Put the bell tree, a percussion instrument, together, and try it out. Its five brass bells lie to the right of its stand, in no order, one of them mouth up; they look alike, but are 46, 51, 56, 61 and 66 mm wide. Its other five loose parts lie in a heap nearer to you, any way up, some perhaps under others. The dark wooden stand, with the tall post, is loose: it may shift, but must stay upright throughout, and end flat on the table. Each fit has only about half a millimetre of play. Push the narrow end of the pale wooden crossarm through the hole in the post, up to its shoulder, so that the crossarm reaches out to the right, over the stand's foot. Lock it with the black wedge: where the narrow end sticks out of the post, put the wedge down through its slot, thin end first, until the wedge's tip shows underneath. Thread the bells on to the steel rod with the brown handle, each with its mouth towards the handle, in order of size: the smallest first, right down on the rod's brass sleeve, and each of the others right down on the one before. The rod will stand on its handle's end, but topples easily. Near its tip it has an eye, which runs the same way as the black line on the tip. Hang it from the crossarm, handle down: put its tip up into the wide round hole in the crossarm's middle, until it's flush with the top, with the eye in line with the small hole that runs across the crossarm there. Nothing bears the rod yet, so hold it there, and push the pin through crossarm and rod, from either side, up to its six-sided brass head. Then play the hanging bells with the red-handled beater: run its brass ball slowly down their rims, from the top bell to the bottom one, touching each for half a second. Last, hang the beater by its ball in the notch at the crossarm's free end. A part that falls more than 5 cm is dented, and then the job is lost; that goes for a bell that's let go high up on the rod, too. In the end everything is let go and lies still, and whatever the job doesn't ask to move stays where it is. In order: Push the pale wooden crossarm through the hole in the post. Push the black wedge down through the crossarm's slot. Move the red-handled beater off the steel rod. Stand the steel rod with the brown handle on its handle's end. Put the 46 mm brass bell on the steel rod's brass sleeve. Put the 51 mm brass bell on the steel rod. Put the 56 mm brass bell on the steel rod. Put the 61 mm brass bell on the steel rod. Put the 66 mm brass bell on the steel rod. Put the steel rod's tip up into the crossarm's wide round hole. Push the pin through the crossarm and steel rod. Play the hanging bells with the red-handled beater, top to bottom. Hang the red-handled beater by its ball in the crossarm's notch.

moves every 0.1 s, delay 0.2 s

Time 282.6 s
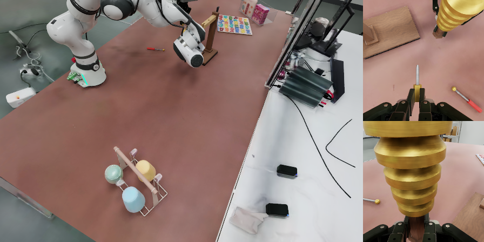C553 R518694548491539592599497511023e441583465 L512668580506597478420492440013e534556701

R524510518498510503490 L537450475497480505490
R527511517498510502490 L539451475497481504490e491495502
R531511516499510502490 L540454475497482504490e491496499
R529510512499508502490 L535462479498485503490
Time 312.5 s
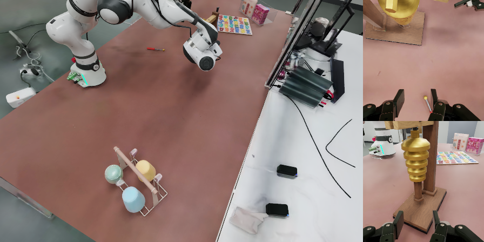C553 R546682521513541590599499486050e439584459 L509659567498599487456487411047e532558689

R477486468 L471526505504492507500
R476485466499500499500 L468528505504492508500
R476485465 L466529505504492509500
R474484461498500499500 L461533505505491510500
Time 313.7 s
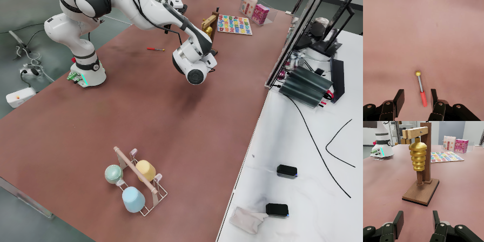C553 R537675489520539590598500478050e428577450 L483681569485599496473492404047e531566675

R477487470 L468526505505492508500
R478488476 L467526504505492508500
R480489483 L469524503505492508500
R482491488498497499500 L471523502505492508500
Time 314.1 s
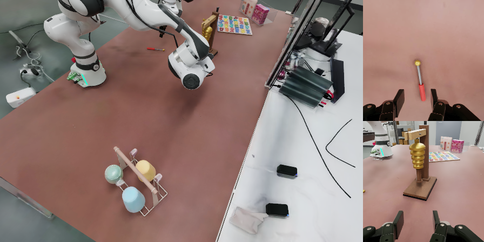C553 R534672478523539589597500475050e426575448 L473689571480598499479495402047e531570670

R483491490498498499500 L473521501504492507500
R484491491 L477518500504493507500e495511486
R485492494498497499500 L484512499503494505500
R485492496498497499500 L487509499503495504500
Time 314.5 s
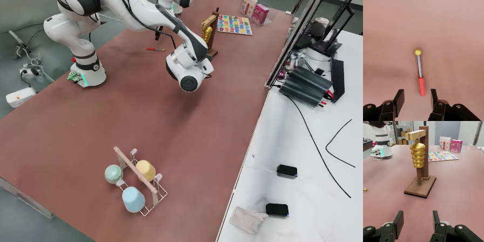C553 R533672475523539589597500475050e424575447 L466695572475597501483497401047e530574666

R486493498498497499500 L489507499503495504500
R487493499498497499500 L488507499503495504500
R487493500499497499500 L488508499502494504500
R487493500499497499500 L488509499502494504500
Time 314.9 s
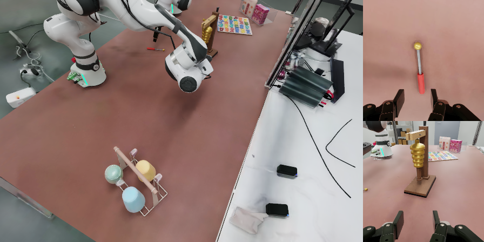C553 R533671474523539589597500475050e424574447 L463697572474596502485498401047e529575664

R488494499 L488509500503495504500
R491496499 L489509501503495504500
R494498500 L491507500502495504500
R498499501 L493505499502496503500
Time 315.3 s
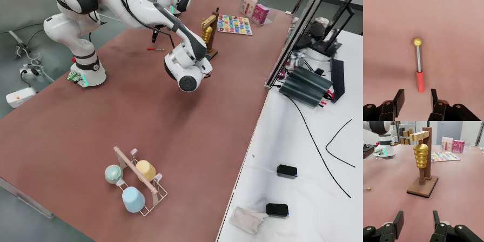C553 R530670474522540589597499477050e423573448 L461699572473596503486499401047e529576662

L495503499502496503500
R502501500 L496502499502496503500
R502502500 L496502500502496502500
R502501500 L496502500502496502500
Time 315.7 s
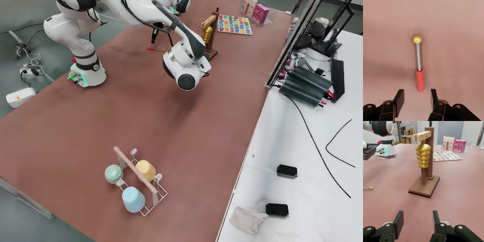C553 R529669474521540589597499477050e422572449 L460699572472596503487499401047e529577662

R502501500 L497502500501497502500
R503501500 L498501500
R503501500 L499501500
R503501500
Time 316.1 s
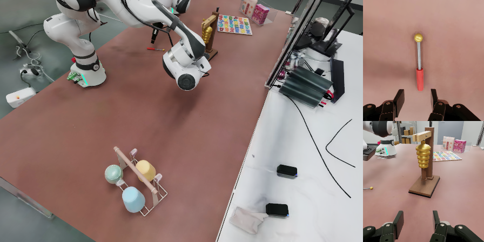C553 R529669474521540589597499477050e422572449 L459700572470595503490500400047e529577661

R503501500
R503501500
R503501500
R503501500 L498508501
R503501500 L497516501
R503501500 L496522501
R503501500 L496525501
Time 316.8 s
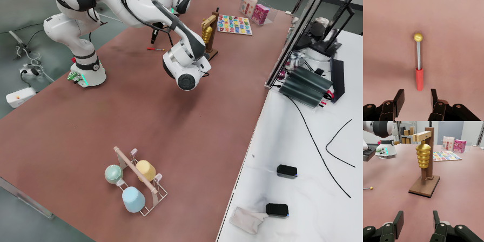C553 R529669474521540589597499477050e422572448 L459701572469595503491500400047e528578661

R503501500 L496522500
R503500500 L498517499
R503500500 L500512497
R502499500 L502509496
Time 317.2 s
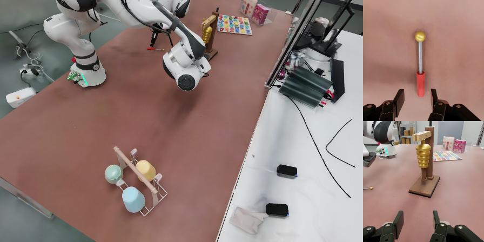C553 R529670474521540589597499477050e422572448 L457708573468595504491501400047e528581658

L503507495499502497500
L503507496499502497500
L503508496499502497500
L503509497499502497500
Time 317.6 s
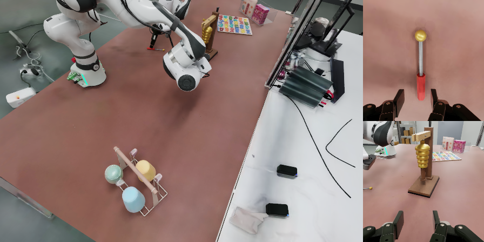C553 R529670474521540589597499477050e422573448 L456710573468595504492501400047e527582657

L503510497498502498500
L503510496498502498500
L502510496498501498500
L502510496498502498500
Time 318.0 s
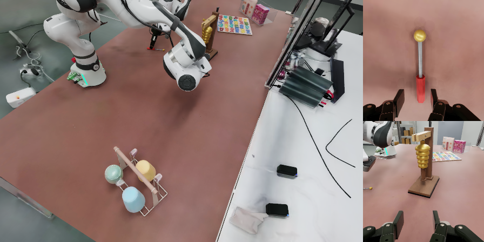C553 R529670474521540589597499477050e422573448 L456712573468595504491502400047e527583656

L502508496498502497500
L503506496498502497500
L503504496498501497500
L504503496498501497500
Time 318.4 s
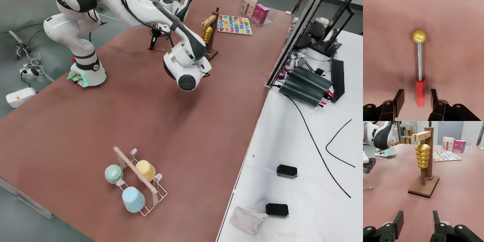C553 R529670474521540589597499477050e422573448 L456714574468594505491502400047e527585655

L504503496498501498500
L504502496498502498500
L503502497
L502501498
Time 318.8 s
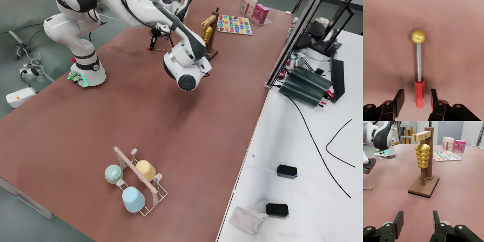C553 R529670474521540589597499477050e422573448 L456714573469595504491501400047e527585655

hold
hold
hold
hold
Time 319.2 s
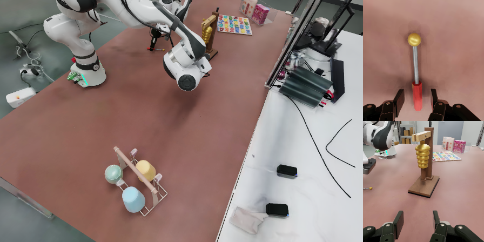C553 R529670474521540589597499477050e422573448 L456715572470595503490500401047e527585655

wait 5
L499499502
L499499502
L499500502
L500500502
L500500502501500500460
L500500502501500500460
L500500502500500500460
L500500501500500500473
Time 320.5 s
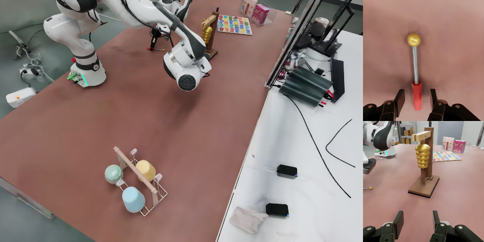C553 R529670474521540589597499477050e422573448 L457715572469595503490500401027e527586655

L500500501500500500486
L500500501500500500486
L500500501500500500486
hold
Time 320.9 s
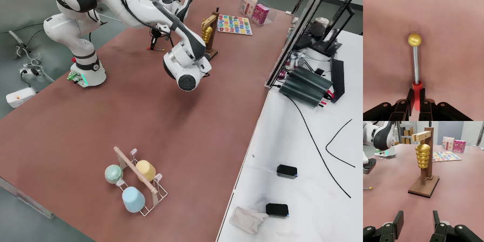C553 R529670474521540589597499477050e422573448 L457715573469595504490500401014e528585655

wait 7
L500496500
L500492500
L500475500
L501460500
L505444500500500498490
L510434500500499496490
L524445497500499489490
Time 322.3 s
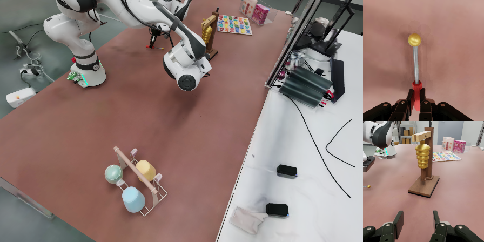C553 R529670474521540589597499477050e422573448 L455707571468595503489499401014e529583657

L535460493500499483490
L531476494500499484490e468467512
L534484488499499482490e465475506
L538488481498500480490
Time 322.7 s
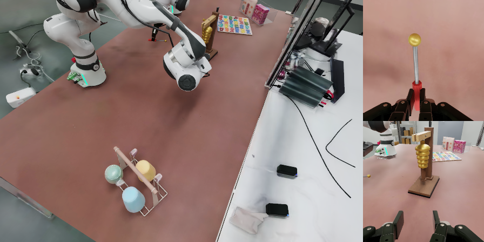C553 R529670474521540589597499477050e422573448 L463695570478597503489500401014e527575662

L535489480498500482490
L538486475497500480490
L542485473496500478490
L538485475496500480490
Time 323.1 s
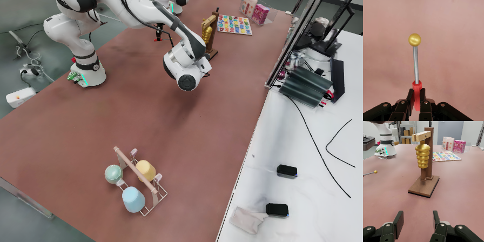C553 R529670474521540589597499477050e422573448 L473694568493600502488501401014e520571663

L539484474496500480490
L541483473496500478490
L536483476497500481490
L537482474497500480490
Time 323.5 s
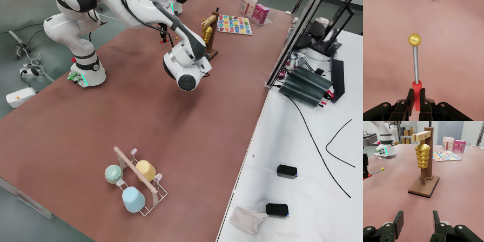C553 R529670474521540589597499477050e422573448 L485693563512599499488501401014e516570662

L540481473496500479490
L535482475496500481490
L536483474496500480490
L538483473497500479490
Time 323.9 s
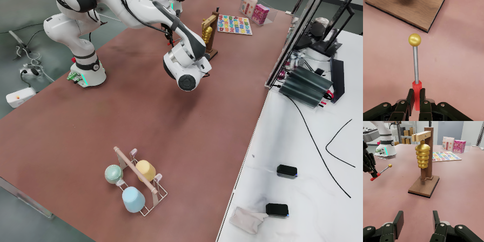C553 R529670474521540589597499477050e422573448 L496691558531595497488501401014e512571660

L533485475497500482490
L533486473497500481490
L536487471497501480490
L531489473497501482490
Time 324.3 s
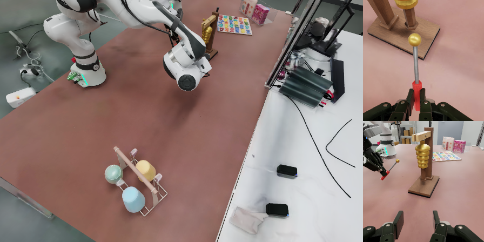C553 R529670474521540589597499477050e422573448 L508688554548588495487501401014e509572658

L532489472497500482490
L535489470497500481490
L531488472497500483490
L531489474497500484490
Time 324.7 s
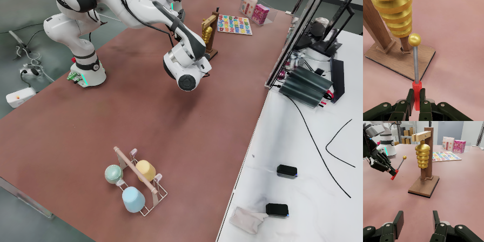C553 R529670474521540589597499477050e422573448 L519687549563577492487501401014e507576655

L529489477497500485490
L527488480497500487490
L523489485498500490490
L519489488498500493490
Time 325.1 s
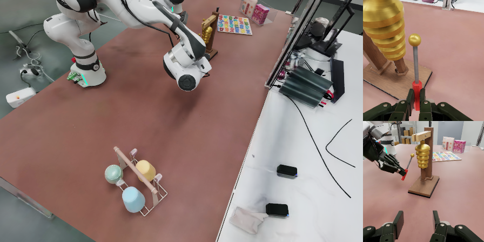C553 R529670474521540589597499477050e422573448 L529686545573568491487501401014e506579652

L516489490499500495490
L513489491498501496490
L511489491498501496490e492499499
L507490491498501497490e492499499
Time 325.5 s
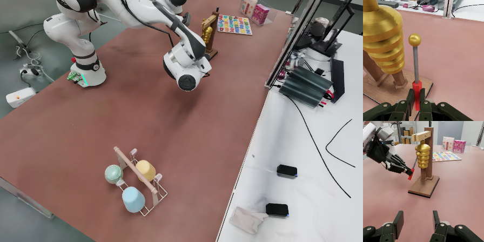C553 R529670474521540589597499477050e422573448 L535686545576564491487502401014e506580652

L506490491
L505489492
L505489492
L505489493
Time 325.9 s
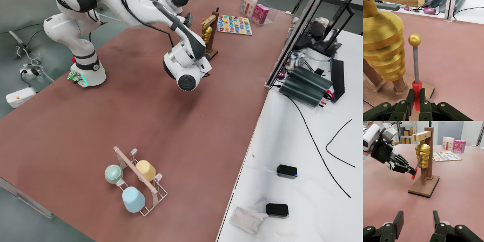C553 R529670474521540589597499477050e422573448 L538686545577563492488502401014e507580652

L503489493
L501488492
L499488492
L499488492
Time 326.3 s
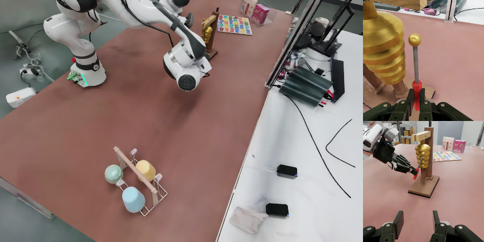C553 R529670474521540589597499477050e422573448 L540686545577563492488502401014e507580652

L499488492
L499488492
L499488493
L499490495
L499494497
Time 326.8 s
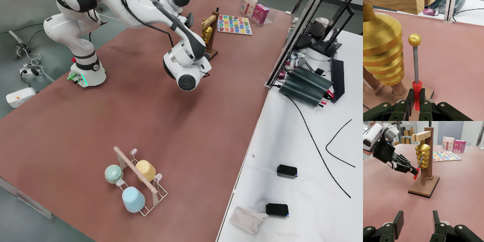C553 R529669474521540589597499477050e422572448 L540685544577563490487500401014e506580652

L499498499
hold
L501503501
L501503501
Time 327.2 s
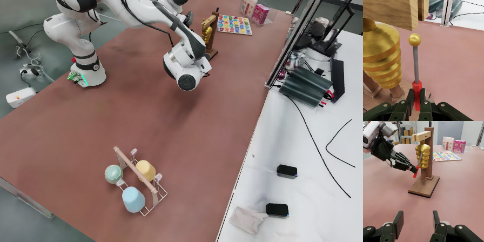C553 R529669474521540589597499477050e422572448 L539683543578562489486500401014e505579652

L500503501
L499503501
L499503501
L499503501
L499503501
L499503501
L499502501
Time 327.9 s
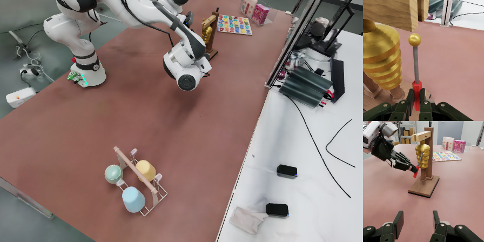C553 R529669474521540589597499477050e422572448 L540683543578562489486500401014e505579652

hold
hold
hold
hold
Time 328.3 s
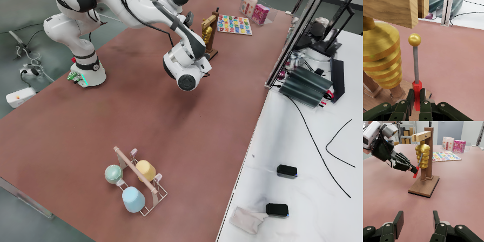C553 R529669474521540589597499477050e422572448 L540683543578562489486500401014e505579652

L500500502
L500500505
L500500507
L501499510
L501498510
L502496511
L502494510
L501493510
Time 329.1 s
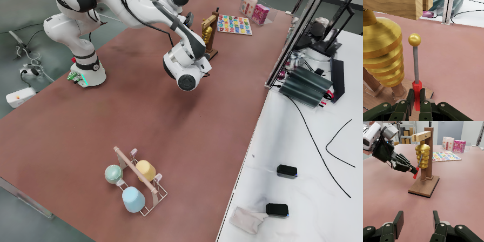C553 R529669474521540589597499477050e422572448 L540685545578562490486502401014e505579652

L501493509
L500493508
L500495507499499501490
L500497506
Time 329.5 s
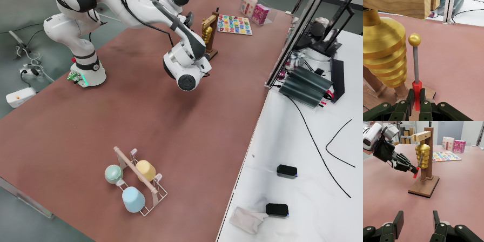C553 R529669474521540589597499477050e422572448 L540685546578562490485502401014e506578653

L500498506
L500499506
L499500506
L499501506499499502490
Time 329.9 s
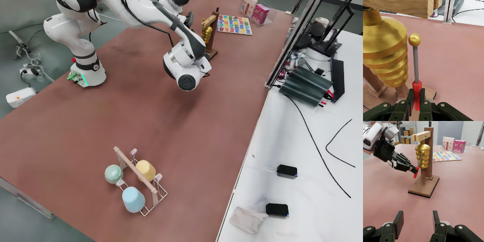C553 R529669474521540589597499477050e422572448 L540685546577563490485502401014e506578653

L499501505
L499501505498498502490
L500502505498498502490
L499502505498498502490
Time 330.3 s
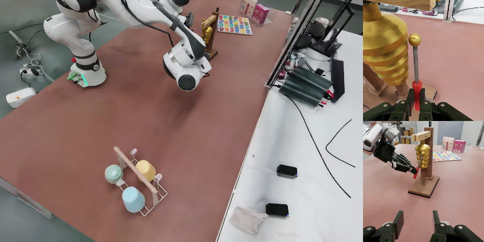C553 R529669474521540589597499477050e422572448 L540686547577563490485503401014e506578653

L499503505498498502490
L499503505498498502490
L498503505498498502490
L498504505498498502490
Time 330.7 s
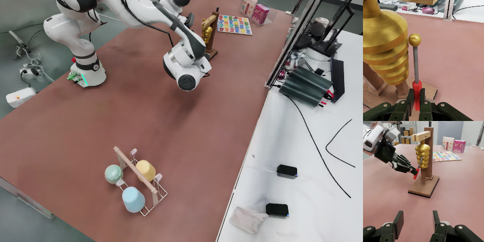C553 R529669474521540589597499477050e422572448 L540687547576564490485502401014e506578653

L499504505499498502490
L499504505499498502490
L499505505499497502490
L499505504498497502490
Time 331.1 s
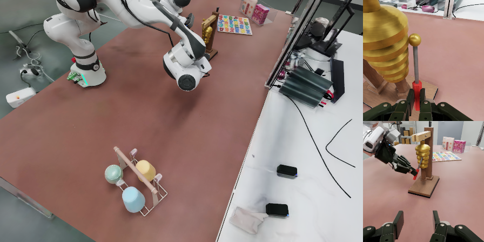C553 R529669474521540589597499477050e422572448 L540688547576564489484502401014e507578653

L498506504498497502490
L498507504498497502490
L498508505499497502490
L499508505499497502490
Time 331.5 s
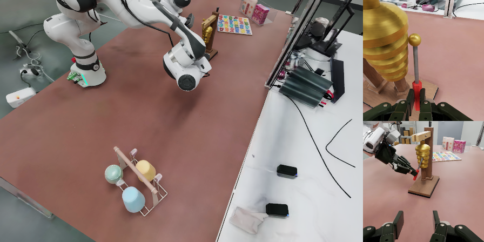C553 R529669474521540589597499477050e422572448 L540689547575565489484502401014e507578653

L499508505499497503490
L499507504498497503490
L499507504498497503490
L498507504498497502490
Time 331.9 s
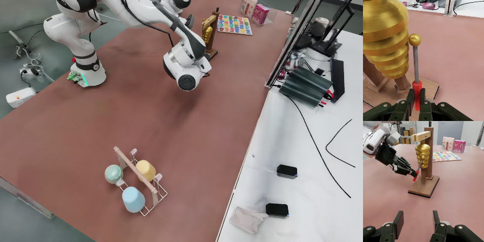C553 R529669474521540589597499477050e422572448 L540691548575565490484502401014e507579653

L498507505499497502490
L498507504499498502490
L498507504499498502490
L498507504499498503490
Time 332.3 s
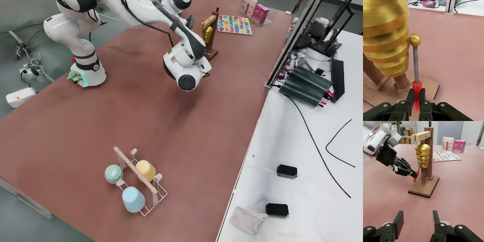C553 R529669474521540589597499477050e422572448 L540692548574566490484502401014e507579653

L499507504499497502490
L499507504498497502490
L499507504499497502490
L499507504499497503490
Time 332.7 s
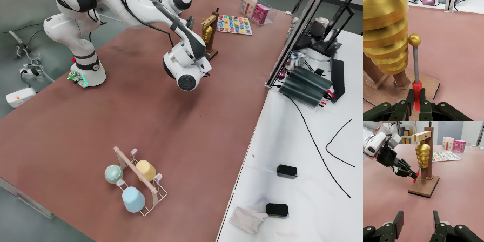C553 R529669474521540589597499477050e422572448 L539693548574567490484502401014e508579652

L499507504499497503490
L499508504498497503490
L499508505499497503490
L498508505499497502490
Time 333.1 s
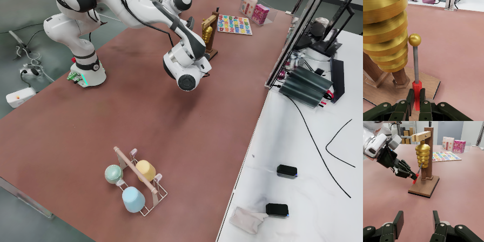C553 R529669474521540589597499477050e422572448 L539695549573568490484502401014e508580652

L498507505499497502490
L497507504498497502490
L498507504498497502490
L498507504498497502490
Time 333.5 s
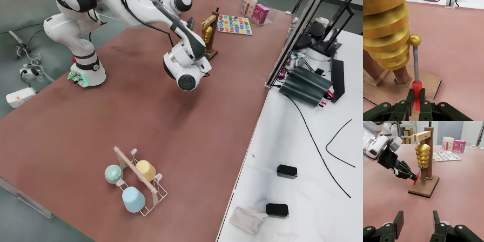C553 R529669474521540589597499477050e422572448 L539696549573568490484502401014e508580652

L499507504499497502490
L499507504499497502490
L499507504499497503490
L499507504499497503490
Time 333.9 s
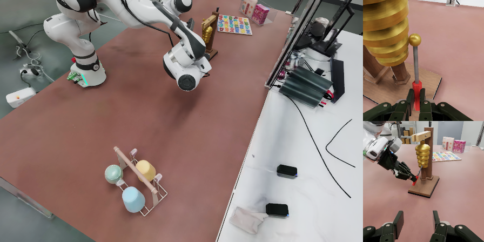C553 R529669474521540589597499477050e422572448 L539698549572569490484502401014e508581652

L499507504499497503490
L499507504499497502490
L499507505499497502490
L498507505499497502490
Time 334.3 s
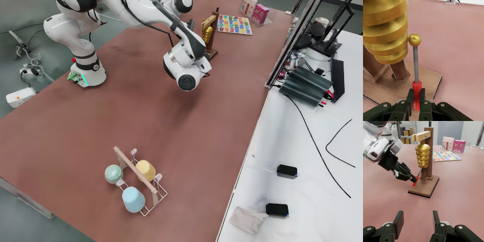C553 R529669474521540589597499477050e422572448 L539699549571569490484502401014e509581651

L498508505499497502490
L499507504498497503490
L499507504498497503490
L499507504499497503490
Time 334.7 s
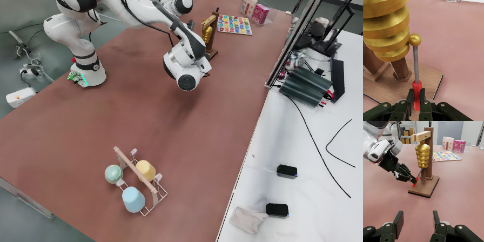C553 R529669474521540589597499477050e422572448 L539701550571570490484502401014e509581651

L499507504499497502490
L498507504499497502490
L498506504499497502490
L498504503499497502490
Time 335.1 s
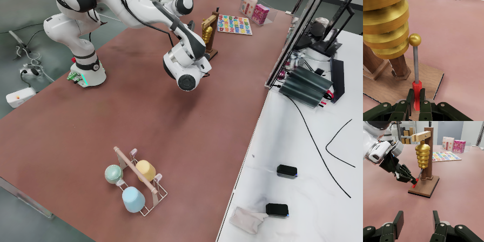C553 R529669474521540589597499477050e422572448 L539702550570571490484502401014e510582651

L498503503498497502490
L499502503498497502490
L499502503499497501490
L499502504
